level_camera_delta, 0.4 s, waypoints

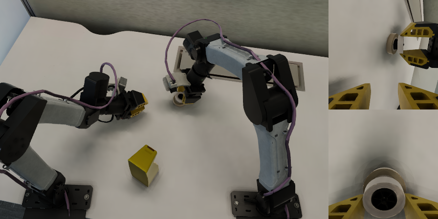R 67 761 465, -36 92 -14, -31 2 95, 39. L -72 736 414, 83 48 30, 45 -88 17, 28. Camera 792, 0 88 47, 100 0 0

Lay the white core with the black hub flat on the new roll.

R497501499510499474495 L499494497500502499499
